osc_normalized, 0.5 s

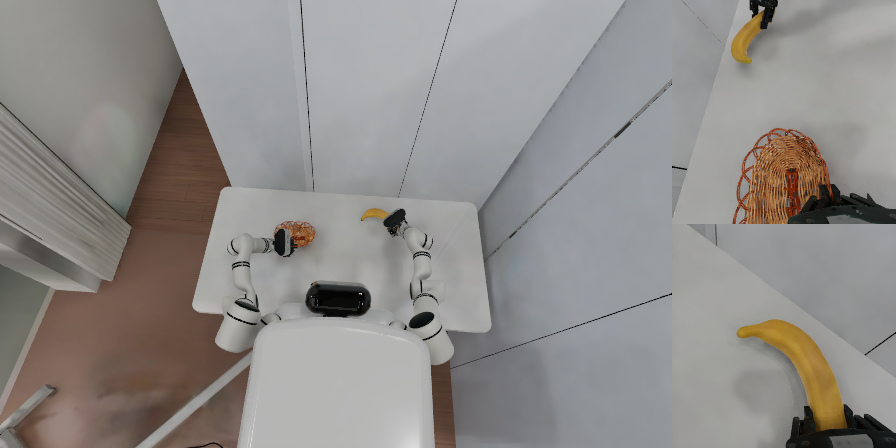R 566 -236 48, 60 15 -79, 59 -75 30, 34. L 426 189 62, 37 -47 -80, -92 -7 -39, 4. Camera -186 -1 1468, 46 1 -89, 6 -100 2

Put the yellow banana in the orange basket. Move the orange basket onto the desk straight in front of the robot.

[-0.173, 0.211, 0.184, 0.091, -0.002, 0.084, 0.24, -0.128, -0.216, 0.080, 0.006, -0.005, -0.105, 1.00]
